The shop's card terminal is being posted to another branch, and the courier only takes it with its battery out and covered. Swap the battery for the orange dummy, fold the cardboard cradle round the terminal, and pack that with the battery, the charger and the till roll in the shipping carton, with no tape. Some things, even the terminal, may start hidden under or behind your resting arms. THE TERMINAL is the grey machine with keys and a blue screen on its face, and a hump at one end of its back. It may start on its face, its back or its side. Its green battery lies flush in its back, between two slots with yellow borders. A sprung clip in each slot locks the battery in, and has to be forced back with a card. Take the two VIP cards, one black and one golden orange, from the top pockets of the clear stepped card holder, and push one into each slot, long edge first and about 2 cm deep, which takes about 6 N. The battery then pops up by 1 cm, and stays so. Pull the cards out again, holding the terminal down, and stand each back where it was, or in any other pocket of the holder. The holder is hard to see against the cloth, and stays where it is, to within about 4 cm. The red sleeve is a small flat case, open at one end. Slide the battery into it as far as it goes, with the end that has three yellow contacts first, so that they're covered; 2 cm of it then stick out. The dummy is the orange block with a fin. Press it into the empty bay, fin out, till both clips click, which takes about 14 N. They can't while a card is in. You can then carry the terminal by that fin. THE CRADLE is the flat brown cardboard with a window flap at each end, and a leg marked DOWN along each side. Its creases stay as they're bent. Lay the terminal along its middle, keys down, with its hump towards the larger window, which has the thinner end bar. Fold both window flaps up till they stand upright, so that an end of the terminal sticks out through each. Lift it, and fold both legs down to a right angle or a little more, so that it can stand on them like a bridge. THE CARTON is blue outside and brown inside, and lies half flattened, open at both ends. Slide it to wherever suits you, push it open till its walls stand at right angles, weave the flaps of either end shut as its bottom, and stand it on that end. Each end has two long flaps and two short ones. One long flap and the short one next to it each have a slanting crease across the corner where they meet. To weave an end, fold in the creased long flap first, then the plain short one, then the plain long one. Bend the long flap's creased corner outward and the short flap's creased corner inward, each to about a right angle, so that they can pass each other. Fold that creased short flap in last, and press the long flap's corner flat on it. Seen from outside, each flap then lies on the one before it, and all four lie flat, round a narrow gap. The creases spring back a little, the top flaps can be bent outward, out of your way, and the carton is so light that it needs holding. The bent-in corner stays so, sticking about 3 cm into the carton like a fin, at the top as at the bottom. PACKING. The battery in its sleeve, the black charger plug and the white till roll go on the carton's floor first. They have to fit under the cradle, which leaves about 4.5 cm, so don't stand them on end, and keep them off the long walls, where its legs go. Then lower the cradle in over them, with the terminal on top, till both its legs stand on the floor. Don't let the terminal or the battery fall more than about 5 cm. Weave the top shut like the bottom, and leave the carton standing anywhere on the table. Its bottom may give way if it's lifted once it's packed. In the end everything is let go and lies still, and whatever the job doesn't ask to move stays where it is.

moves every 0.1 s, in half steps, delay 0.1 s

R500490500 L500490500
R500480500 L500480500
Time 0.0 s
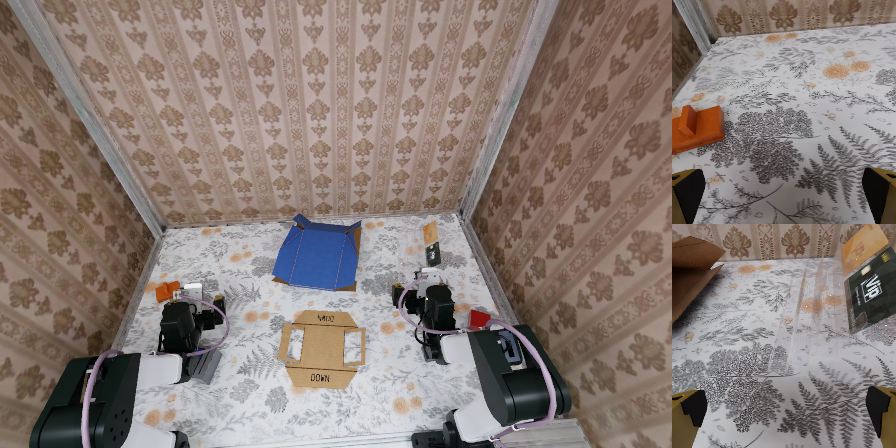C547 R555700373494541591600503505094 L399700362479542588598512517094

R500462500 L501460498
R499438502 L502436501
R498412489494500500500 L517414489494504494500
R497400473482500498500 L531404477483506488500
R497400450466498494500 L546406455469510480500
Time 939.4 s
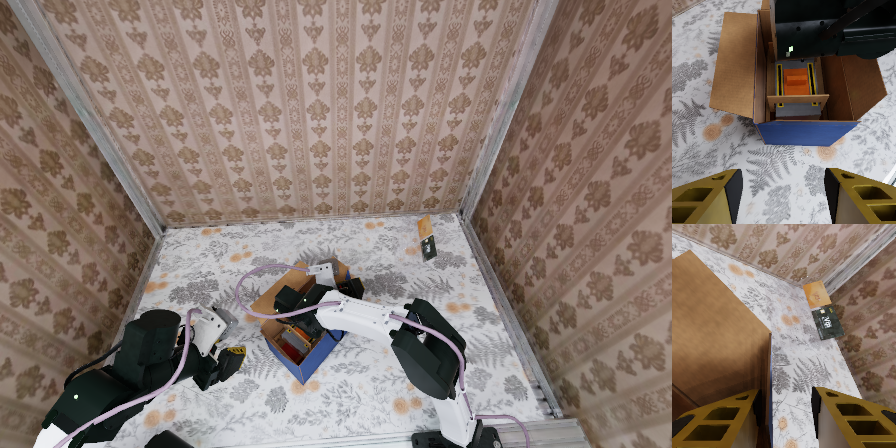C547 R509677362551534579576439478030 L446658314550566556575499434049

R480474502502502505500
R478472501502502505500
R477468498502502505500
R476464496
R485446476501494509500
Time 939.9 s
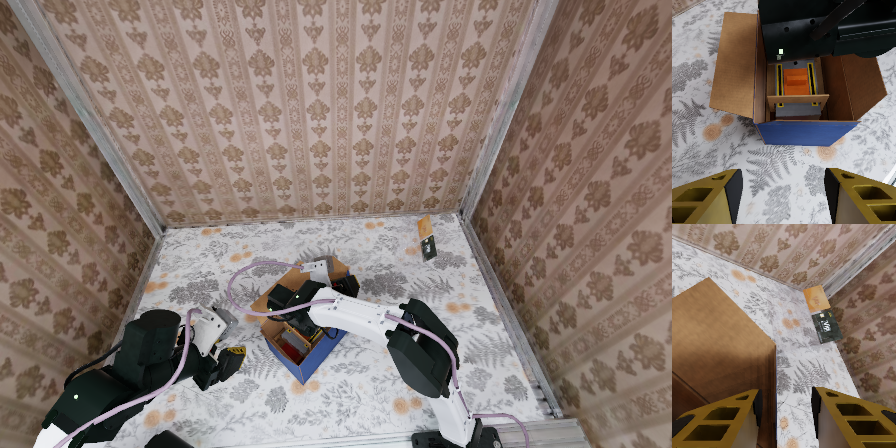C547 R506674361551534579576439478030 L446658314550566556575499434049

R498430459500486513500
R506440464500488513500
R511446476501492515500
R505466493499498515500
R503488499497498509500
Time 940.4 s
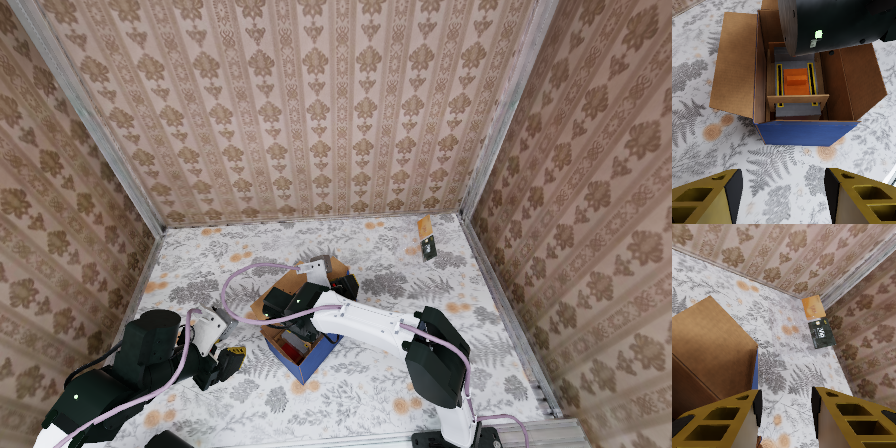C547 R505666356545534582578440482030 L446658314550566556575499434049

R501492498497500509500
R501492498499500510500
R500492500498500512500
R498492499498500512500
R498492499498500512500
R500492500498500512500
R500492500498500512500
R500492500498500512500
R498492499498500512500
R498492499498500512500
R505476474497486520495
R512460449494472528495
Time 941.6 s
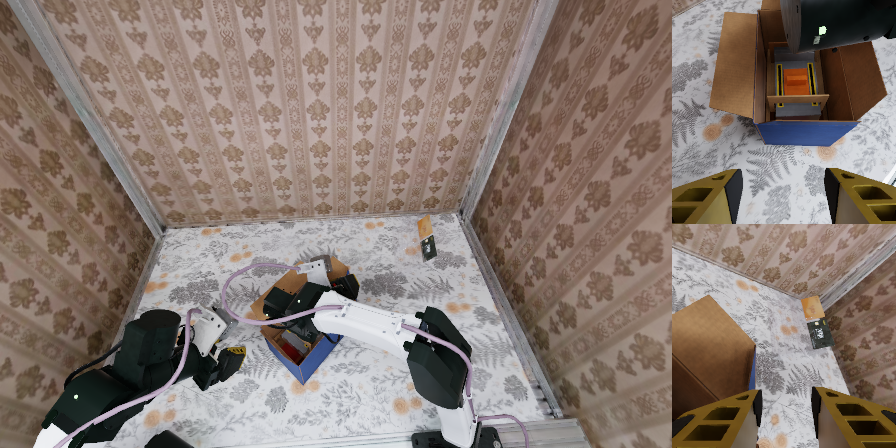C547 R505666356545534583577439483029 L446658314550566556575499434049

R509448433492462535490
R491438435495456545490
R480460444493454544490
R473484446488452538491
R465496449487450536493
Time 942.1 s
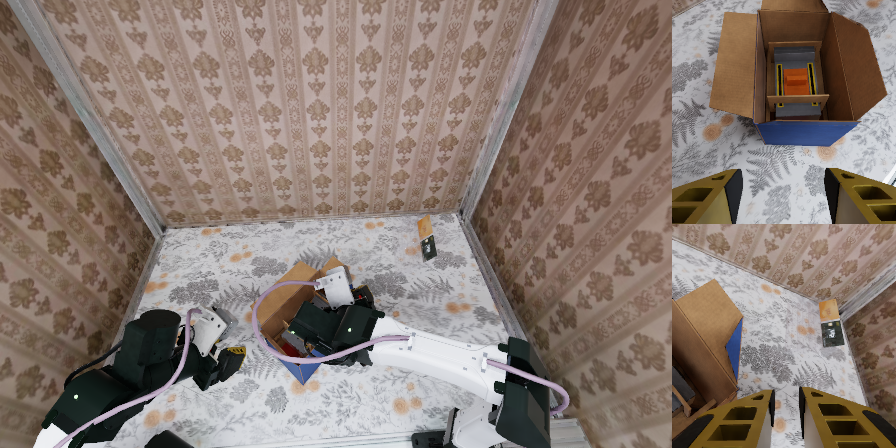C547 R511658343521543588587451503013 L446658314550566556575499434049

R459494449488448538495
R456496450490446541495
R452496449491446543500
R447500451491446543500
R441502451491444543500
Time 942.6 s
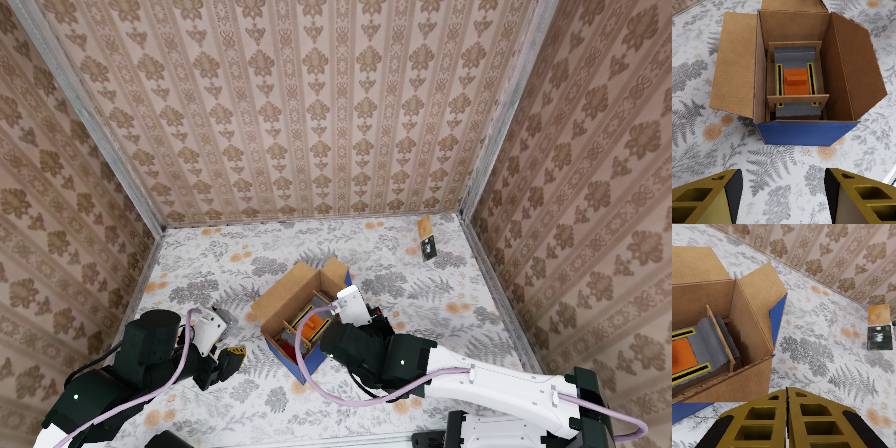C547 R511662332490550586588464531000 L446658314550566556575499434049

R436508454493444544500
R431510454492442546500
R426514457493440549500
R423512460495442549500
R431492473497454545500
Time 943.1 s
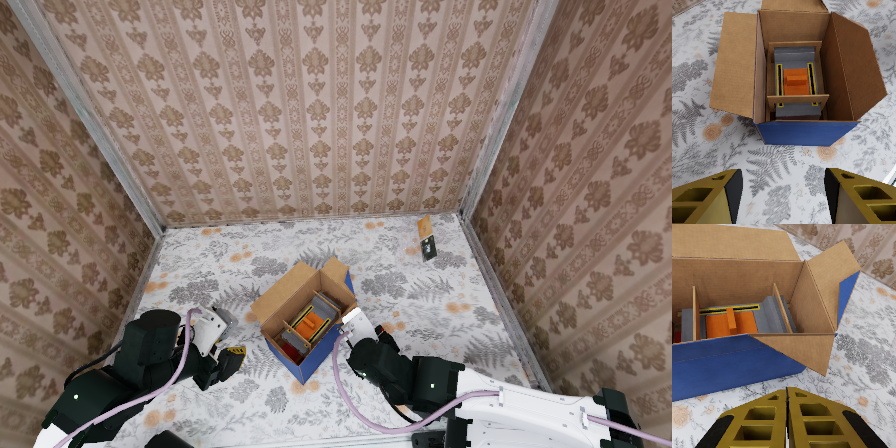C547 R507673324460554574580480557000 L446658314550566556575499434049

R432480482500462542500
R434470487502468541500
R443476488503470539500
R448476490504474536500
R451470493504476536500
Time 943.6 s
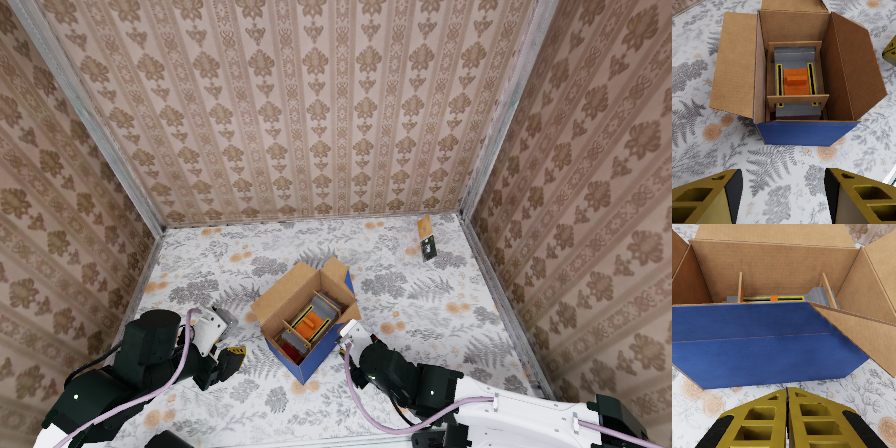C547 R502680321445553565572490569000 L446658314550566556575499434049

R455460495506480532500
R456460497504482529500
R458464498505484527500
R461472501504484525500
R464476500505484523500
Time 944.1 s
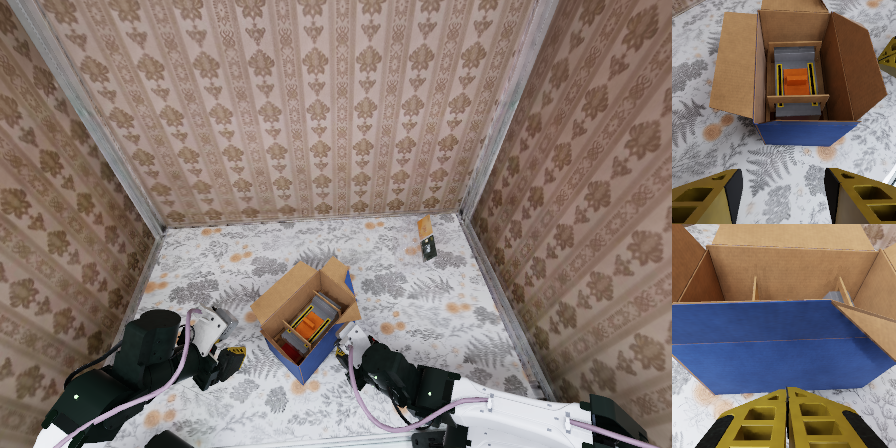C547 R500683320438550561568495573000 L446658314550566556575499434049

R464468500505486523500
R465462498506486524500
R468458499506488524500
R471458498506488524500
R473460499505490521500
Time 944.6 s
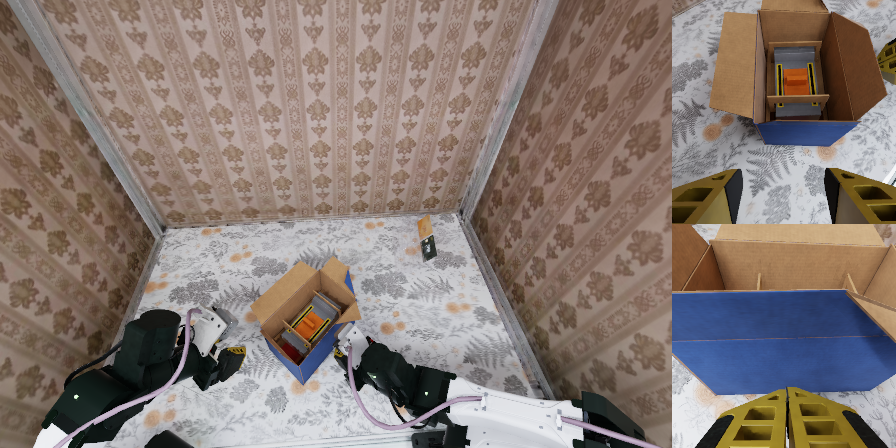C547 R499685321437549560567496574000 L446658314550566556575499434049

R473460499505490521500
R473458499505490521500
R473458499505490521500
R473460499505490521500
R473460499505490521500
R473460499505490521500
R475460499504490518500
R475462499504490518500
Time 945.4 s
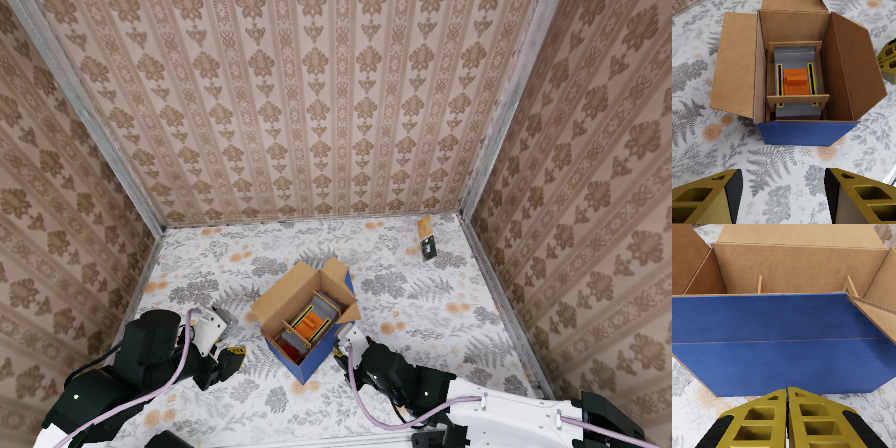C547 R498684321436548560566496575000 L446658314550566556575499434049

R477464500504490518500
R477464500505492517500
R478464501505492517500
R479466499505492517500
R479464499505492517500
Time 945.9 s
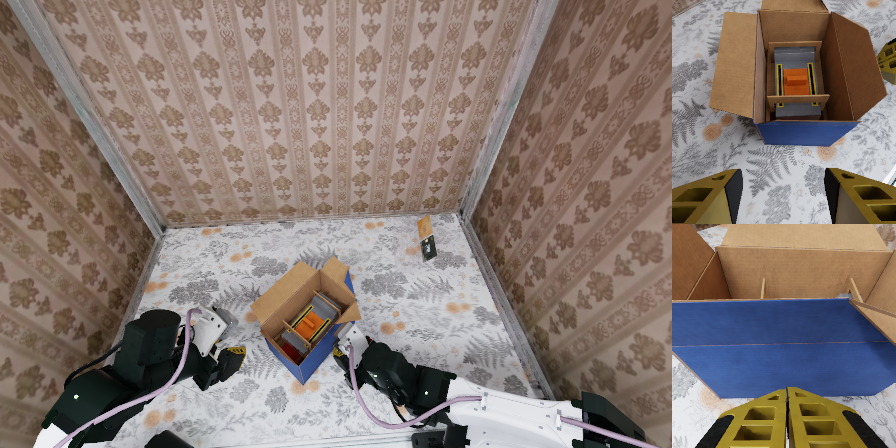C547 R498684320435548559566497575000 L446658314550566556575499434049

R479464499505494517500
R478464501505494517500
R478464501505494517500
R479466499505494517500
R478464501505494517500
R479466499505494517500
R479466499505492517500
R479466499505494517500
R479466499505494517500
R481466500505494517500
R481466500505494517500
R479466499505494517500
R479466499505494517500
R479466499505494517500
R481466500505494515500
R481466500505492515500
R483470500504494514500
R483470500504494514500
R483472500504494512500
R485472501504494512500
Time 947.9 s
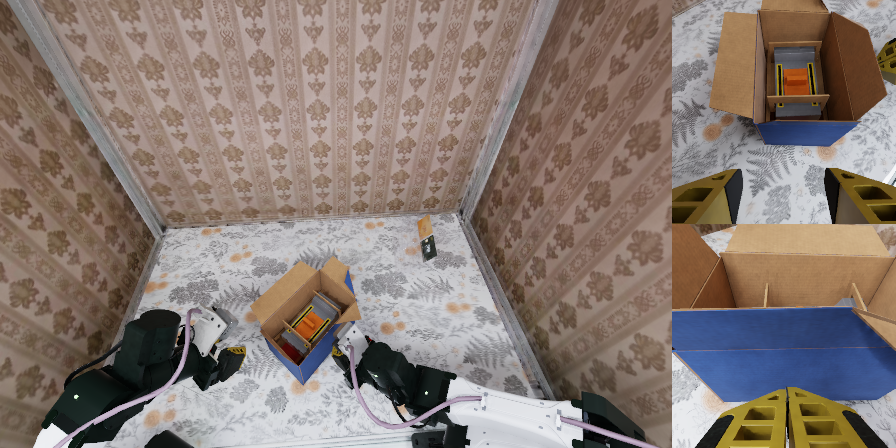C547 R497683320433547558565498576000 L446658314550566556575499434049

R485472501504496512500
R485472501504496512500
R485472501504496512500
R485472501504496512500
R485472501504496512500
R487476502503496510500
R489482500502496507500
R494486500502498505500
R496488501
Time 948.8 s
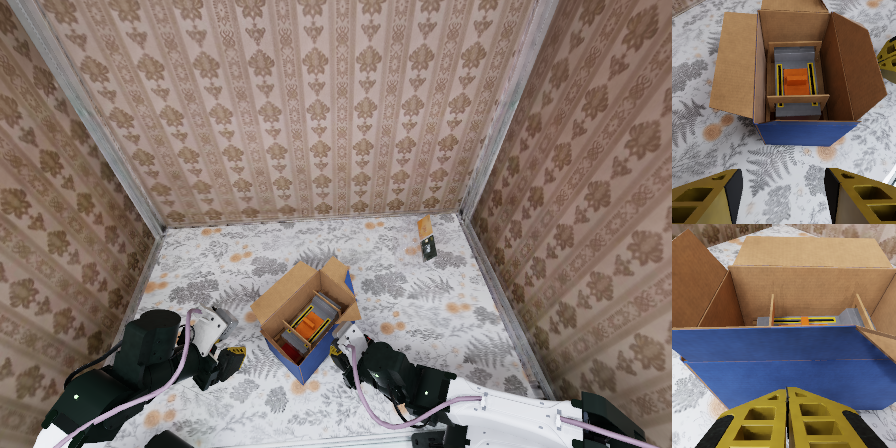C547 R496681320431543558564500577000 L446658314550566556575499434049

R497490501
R497492501
R497492501
R497492501
R497492501
R497494501
R497494501
R497494501
R499494502
R499494502
R499494502
R499494502
R497494501
R499494502
R491488507
R483482513
R472476518497498497500
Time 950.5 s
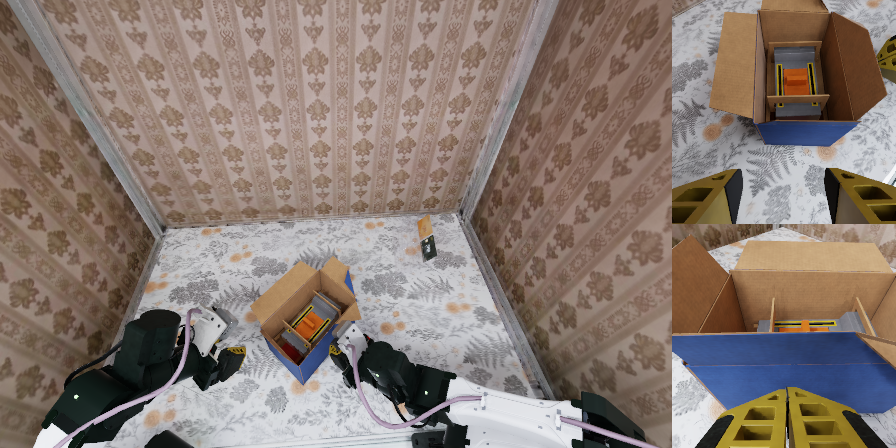C547 R495681320430542558564500577000 L446658314550566556575499434049

R467466522493498495500
R467468522491498490500
R474482520485498482500
R476500519483498477500
R476506519483498477500
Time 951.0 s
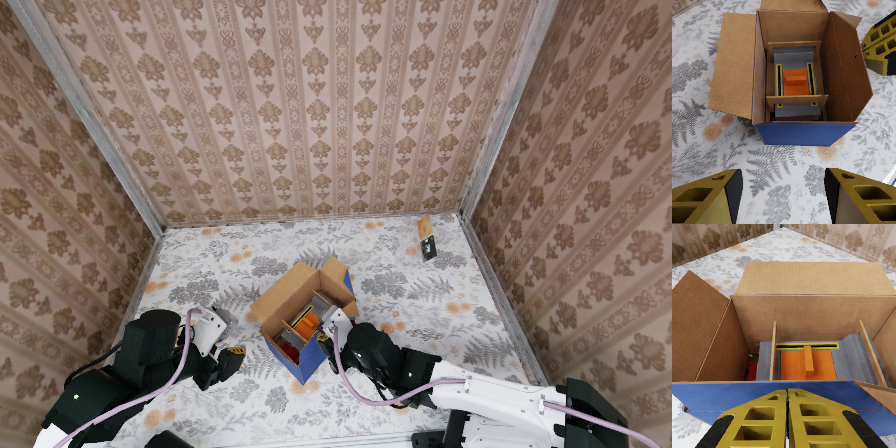C547 R488675326432547556564500577000 L446658314550566556575499434049

R477516517481500476500
R479520518481500476500
R479526516480500474500
R482530515478500473500
R488536511476500472500
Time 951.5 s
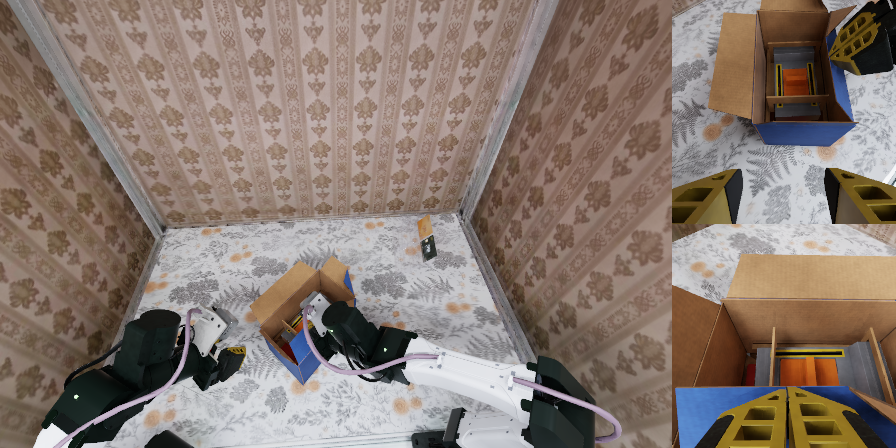C547 R481676331438560551563500577000 L446658314550566556575499434049

R495540507478500473500
R501540503479500476500
R505540498481500476500
R508538496481500476500
R508536494481500476500
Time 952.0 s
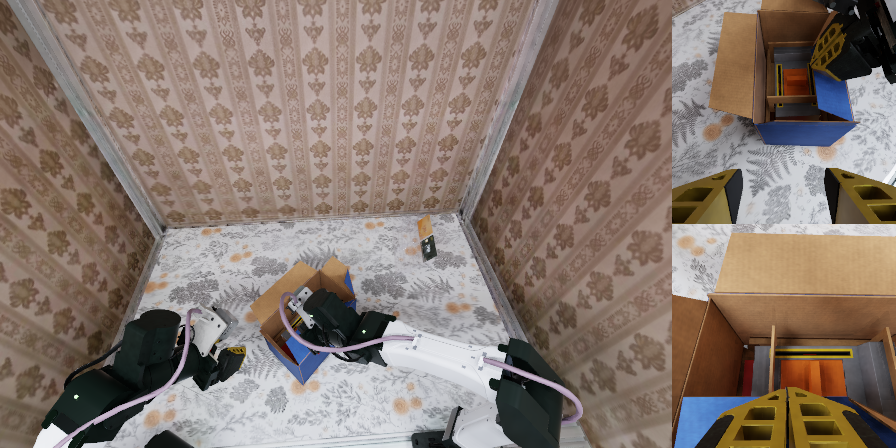C547 R478679334445570545563499578000 L446658314550566556575499434049

R510536495480500478500
R513536494480500478500
R513536492482500479500
R514532490486500480500
R516528491487502483500
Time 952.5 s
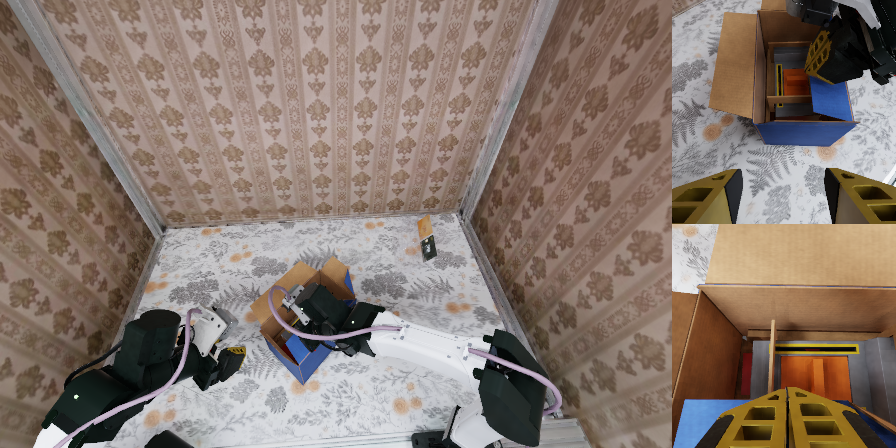C547 R477682335450576541563500578000 L446658314550566556575499434049

R517526489488502485500
R517524489489502488500
R517524489489500488500
R517524489489500488500
R517524489489500488500
R517524489489502488500
R517524489489502488500
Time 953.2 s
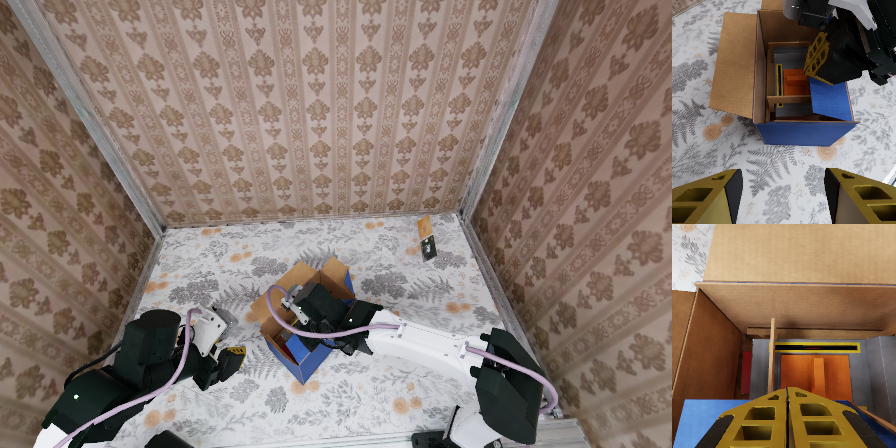C547 R477682335451577540563500578000 L446658314550566556575499434049

R516524491491502488500
R516524491491500488500
R516524491491500488500
R516524491491502488500
R516524491491502488500
R516524491491502488500
R516524491491502488500
R516524491491502488500
R516524491491502488500
R513520492493500489500
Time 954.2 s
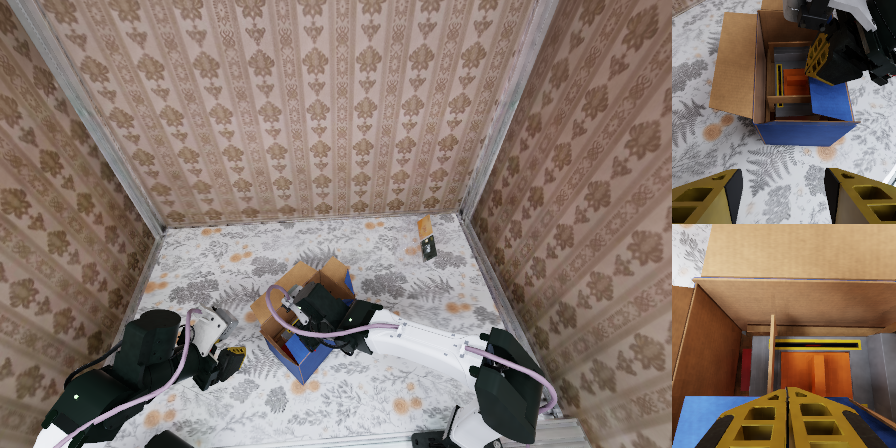C547 R477683334452579539563500578000 L446658314550566556575499434049

R511512493494500492500
R508504496
R505502498
hold
hold
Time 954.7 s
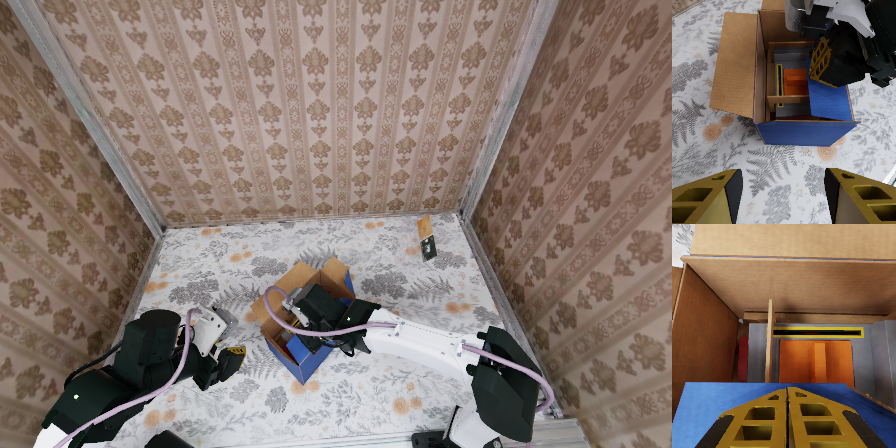C547 R479685333455581537563499578000 L446658314550566556575499434049

hold
R503488497 L512518502503498499460
R506474496 L522536504506498496460
R506464496 L535558508509496493471
R503454497 L541564517510492489490
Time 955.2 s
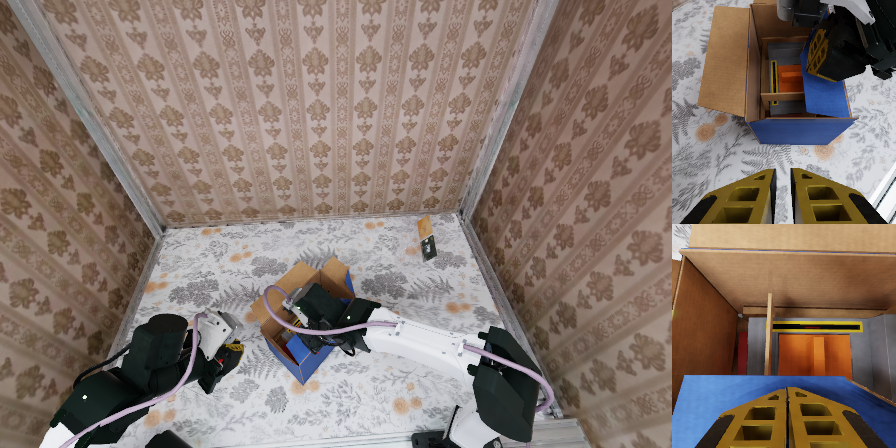C547 R480684333457583535563499578000 L448663313551567554573499432005

R501452498504500506500 L543550524515488488500
R525446496506498508500 L539534529516486485500
R551438493509496512500 L536526530519486483500
R563432491510494514500 L530520530516486485500
R577442485510492514500 L523510525514488486500
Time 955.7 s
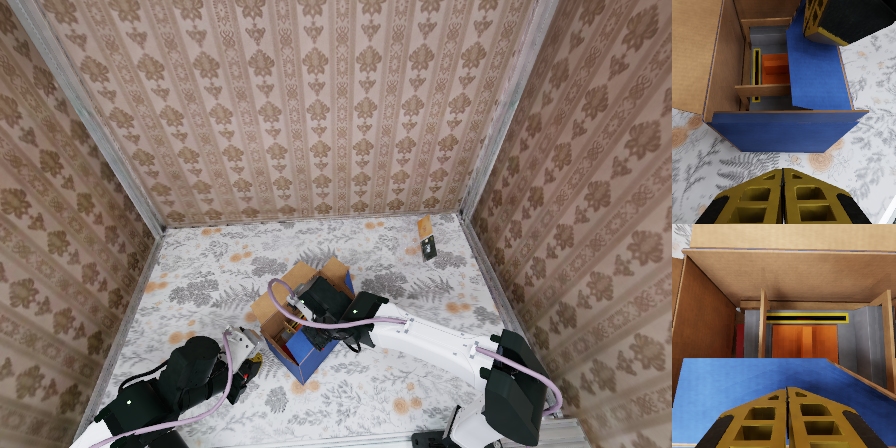C547 R484679333457583535563500577000 L456677313552564556574499432000

R581464482509488512500 L519498524513488488500
R586482480508486507500 L516496521510490489500
R585486477508484507500 L512498515507492492500
R581484476509482510500 L506500513505494493500
R580486478509482510500 L503500510504494495500
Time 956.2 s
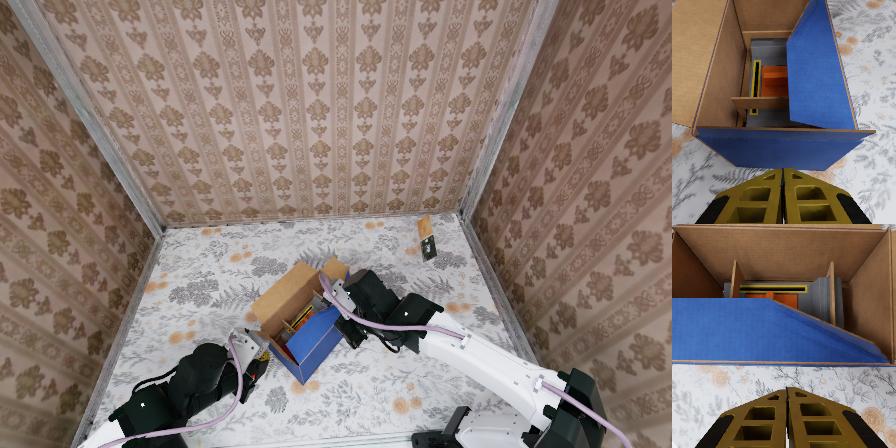C547 R500673332453580537562501578000 L458678315553558561576499435000

R579490475511480510500 L504500508503496497500
R577496474509478510500 L502500507
R576500472509476510500 L502500507
R574502471509476510500 L502500505
R567506467510474508500 L502500505
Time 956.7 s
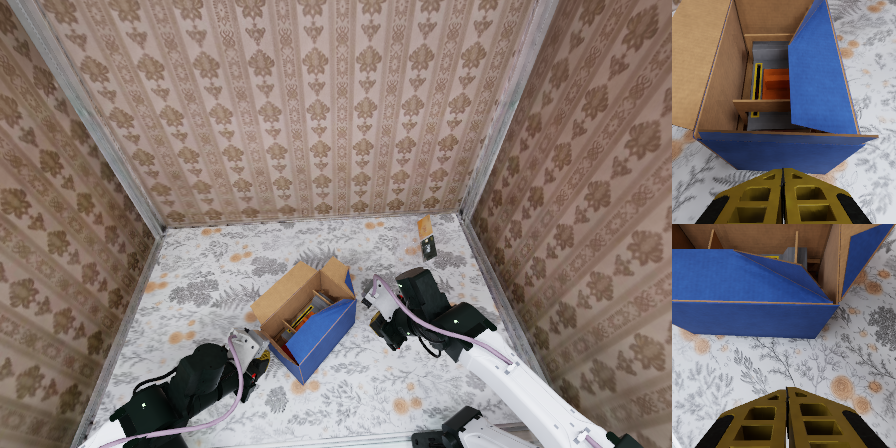C547 R522672331448577537560502580000 L459678316553557562576499435000

R557508465510472508500 L502502505
R535506468510474508500 L502502505
R523508470508474507500 L502502505
R518508473508476507500 L502502505
R519508475508480507500 L502502505
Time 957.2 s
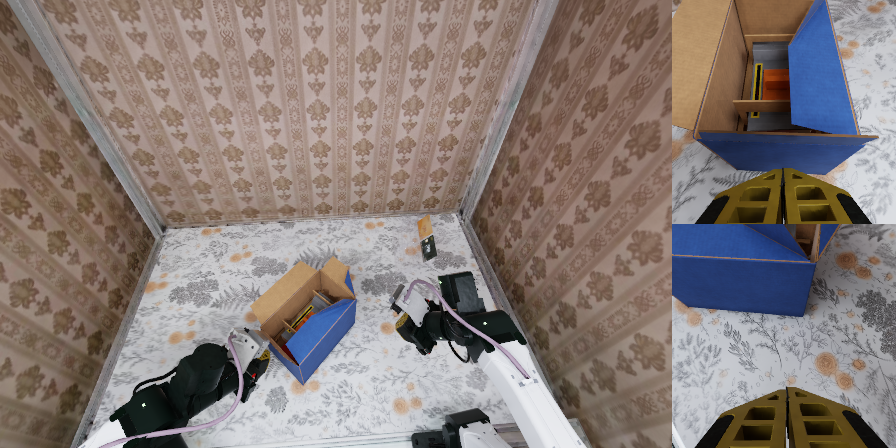C547 R535673329444575536555502583000 L459678316553557562576499435000

R513508475508482507500 L501502504
R506508477508482507500
R503506480506484506500
R502506482506486506500
R502510482504488506500
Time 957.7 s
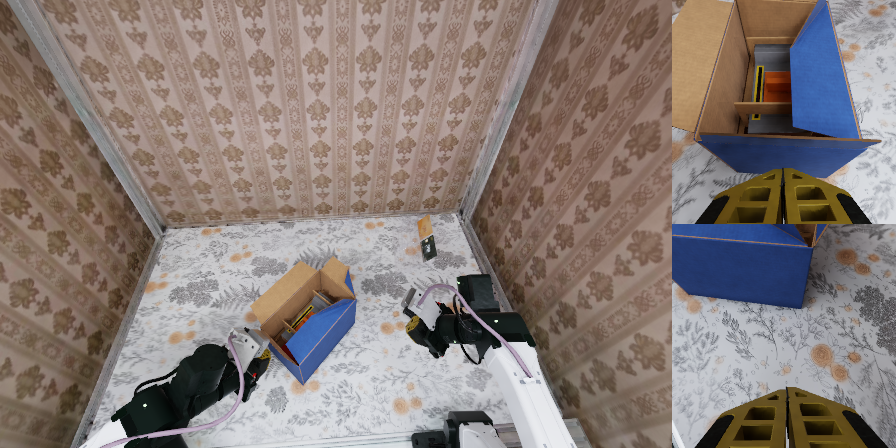C547 R540674328442573535552501586000 L459678316553556563577499436000

R504512482504490506500
R500512483502490505500
R495510485502490505500
R490508486502490505500
R489506488502492507500
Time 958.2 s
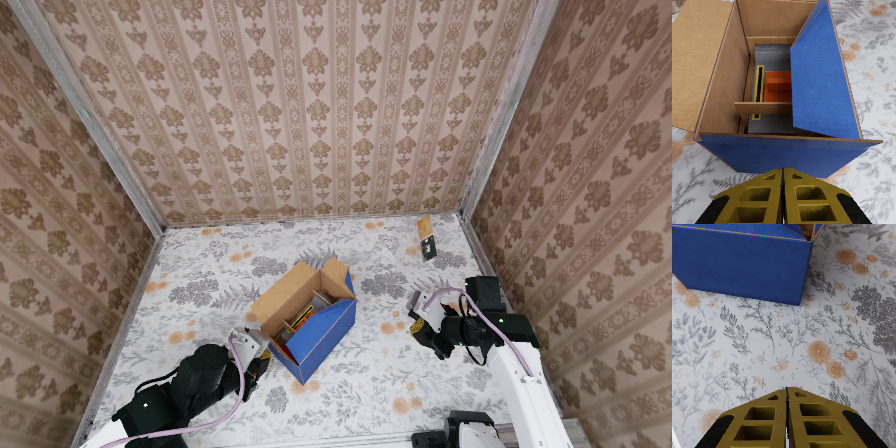C547 R542675327441573535550499586000 L459678316553556563577499436000

R489506488502494507500
R489506488500494506500
R489506488501494504500
R489506490501494504500
R491506490501496504500
R491506490501496504500
R491506490502496505500
R491506490502496505500
R489506490501496504500
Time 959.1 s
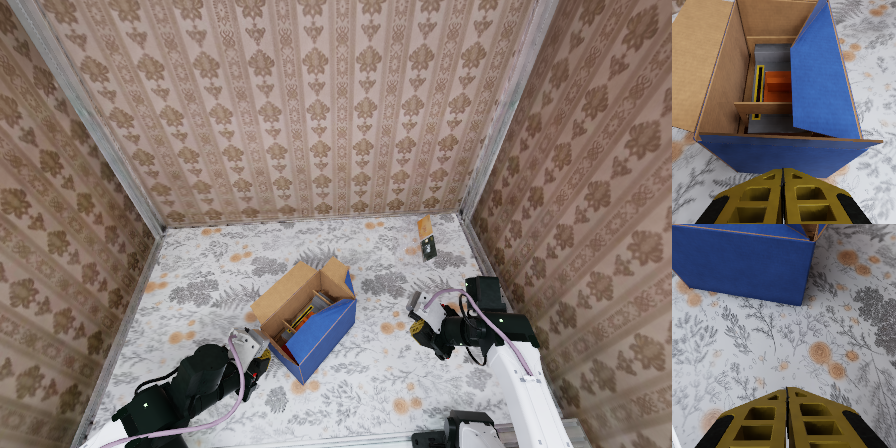C547 R542675327440572534549499587000 L459679316553556563577499436000

R489504490502496505500
R491504490502496505500
R491504490501496504500
R489504488501494504500
R489504488501496504500
R491502490502496505500
R491502490502496505500
R491502490502494505500 L510494508
R491502490502496505500 L517490517497500501500
R491502490502496505500 L525484526494500504500
R491502490502496505500 L530466530494500504500
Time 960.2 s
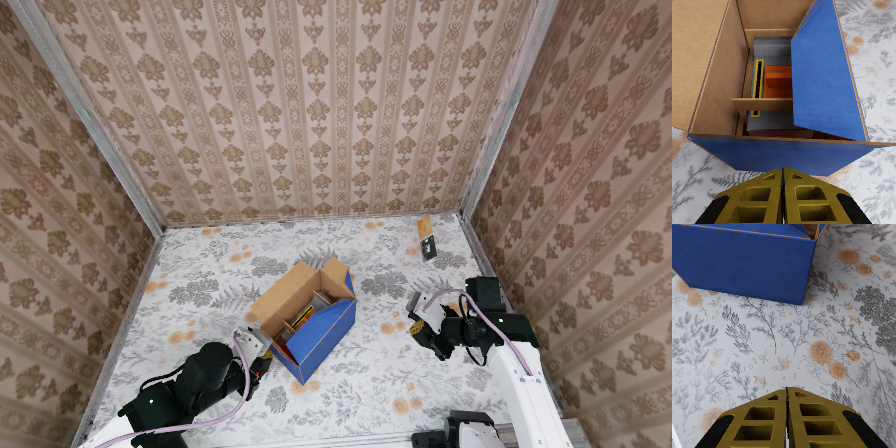C547 R542675327440572534549499587000 L460681317551560561577500436000

R491502490502496505500 L535452534495502502500
R491502490502496505500 L533456533492502504500
R490502492502496505500 L530472528489502507500
R493498495 L529480525487502508500
R494498498 L526494522484502509500
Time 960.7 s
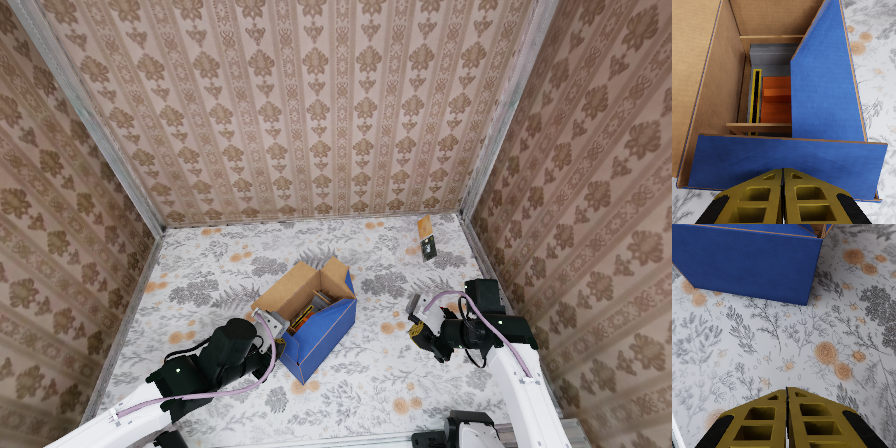C547 R541676326439572533548501587000 L466679324547567558577501437000

R496498499 L523504519481502510500
L518514515481502512500
L518518510479502512500
L513524505478502513500
L511528500476502515500
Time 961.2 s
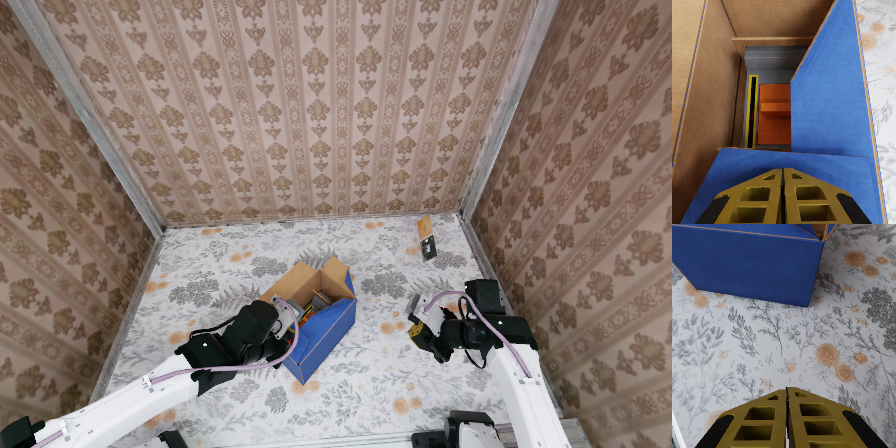C547 R541676326438571533548501588000 L471682330541575553578501437000

L503524492479502512500
L498516489482504508500
L495510485485504505500
L495510485485504505500
L492490482485504505500
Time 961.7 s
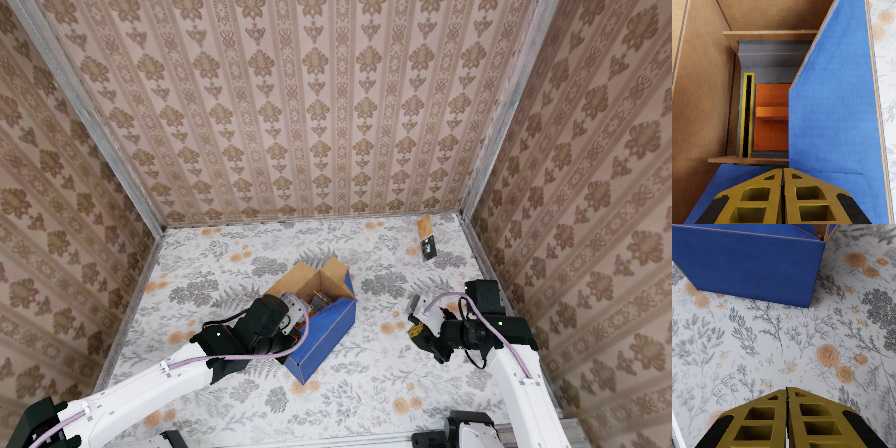C547 R541676325438571533548501588000 L473684331538578549578501437000

L488470479485504505500
L479454482488504504500
L472442488490504503500
L452452504494508500500
L438458518497514497500
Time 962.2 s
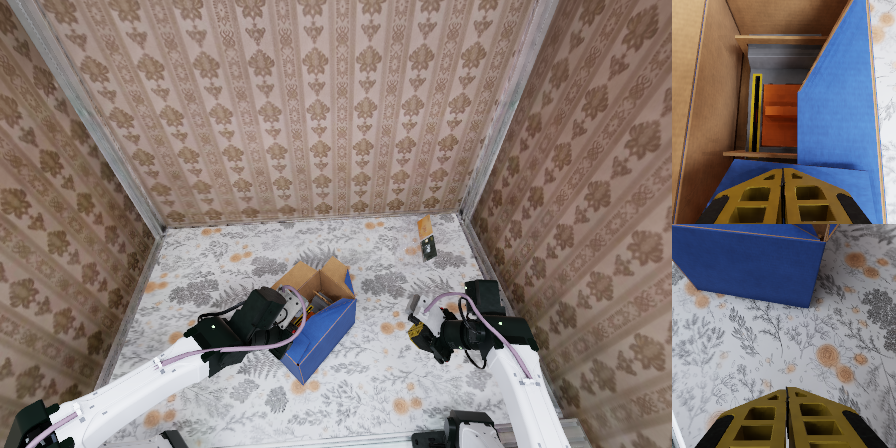C547 R541676325438571533548501588000 L470680333537580548579500439000

L429466528500520494500
L453472513500522494500
L464474513501530490500
L465474520505534487500
L456474533508534484500
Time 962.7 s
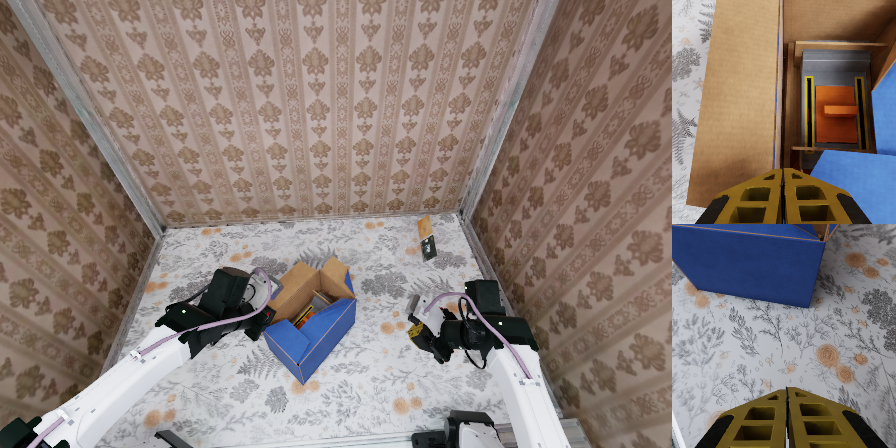C547 R541676325438571533548501588000 L458677341539579548579499439000

L472476524507532486500
L485478531511538481500
L485476543518542474500
L477472553521542471500
L479476560527546467500
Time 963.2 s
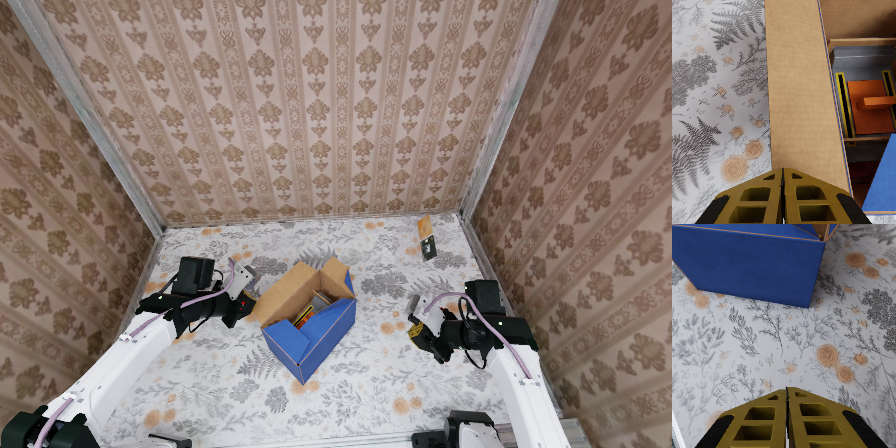C547 R541676325438571533548501588000 L444678350550574545572493431000

L489478562531552462500
L499486557534556457500
L507490551537556456500
L527494537540556455500
L540496531540554453500
